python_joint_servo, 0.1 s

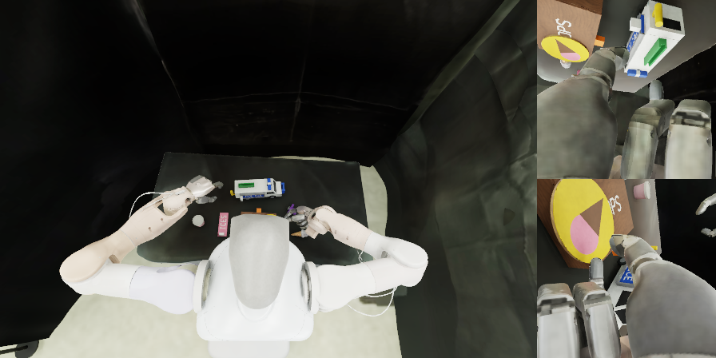R joints 89 -77 -26 124 -27 -4 -31, 297 -119 132, -28 83 -48, -55 28 79, 22, tips -44 -82 198, -41 -111 197, -22 -78 97, -3 -80 91, 16 -86 80. L joints 116 -86 -37 122 -107 -3 4, 398 204 227, 23 -28 -93, 87 -37 33, 41, tips -46 73 197, -45 123 198, -25 78 97, -3 80 93, 15 86 83. Camera -11 -22 1219, 44 -1 -90, 1 -100 2
right.servo_j([1.545, -1.338, -0.453, 2.159, -0.473, -0.071, -0.538])
right.gripper.move(0.022)
right.move_thumb(-0.044, -0.082, 0.198)
right.move_index(-0.041, -0.111, 0.197)
right.move_middle(-0.022, -0.078, 0.097)
right.move_ring(-0.003, -0.080, 0.091)
right.move_little(0.016, -0.086, 0.080)
left.servo_j([2.019, -1.494, -0.647, 2.126, -1.867, -0.048, 0.072])
left.gripper.move(0.041)
left.move_thumb(-0.046, 0.073, 0.197)
left.move_index(-0.045, 0.123, 0.198)
left.move_middle(-0.025, 0.078, 0.097)
left.move_ring(-0.003, 0.080, 0.093)
left.move_little(0.015, 0.086, 0.083)

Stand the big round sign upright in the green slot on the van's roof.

right.servo_j([1.471, -1.338, -0.465, 2.107, -0.221, -0.160, -0.492])
right.gripper.move(0.029)
right.move_thumb(-0.044, -0.081, 0.198)
right.move_index(-0.042, -0.113, 0.197)
left.gripper.move(0.040)
left.move_thumb(-0.047, 0.072, 0.197)
left.move_index(-0.045, 0.124, 0.198)
